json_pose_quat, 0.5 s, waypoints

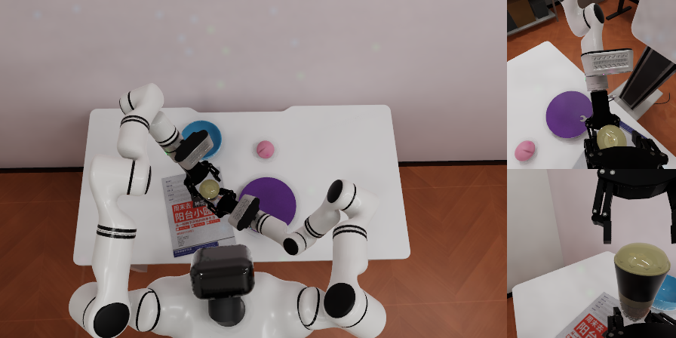R 324 68 175, 49 73 -47, 83 -56 0, 35. L 323 71 303, -35 -38 -85, -74 68 0, 62. Camera 10 -42 1392, 32 -1 -95, -2 -100 1
{"right": {"position": [0.324, 0.068, 0.175], "rotation": [0.243, -0.756, -0.403, -0.455], "gripper": 0.035}, "left": {"position": [0.323, 0.071, 0.303], "rotation": [0.247, 0.387, -0.882, 0.107], "gripper": 0.062}}

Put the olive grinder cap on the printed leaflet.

{"right": {"rotation": [0.244, -0.756, -0.403, -0.455], "gripper": 0.000}, "left": {"position": [0.325, 0.071, 0.282], "rotation": [0.246, 0.388, -0.882, 0.108]}}
